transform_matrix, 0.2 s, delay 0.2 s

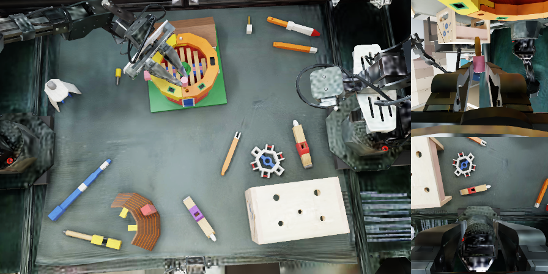R 0 -322 282, 0 4 -100, 100 1 1, 39. L 118 12 182, -63 -73 -27, 75 -66 3, 15. Camera -191 -26 901, 23 -2 -97, -5 -100 0
right matrix: -0.005 1.000 0.005 0.000 0.999 0.005 0.038 -0.322 0.038 0.005 -0.999 0.282; gripper: 0.039
left matrix: 0.198 0.751 -0.630 0.118 0.186 -0.660 -0.728 0.012 -0.962 0.027 -0.270 0.182; gripper: 0.015

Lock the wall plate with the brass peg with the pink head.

right matrix: -0.006 1.000 0.005 0.001 1.000 0.005 0.010 -0.319 0.010 0.005 -1.000 0.277
left matrix: 0.202 0.750 -0.630 0.119 0.166 -0.660 -0.732 0.009 -0.965 0.044 -0.258 0.173; gripper: 0.000
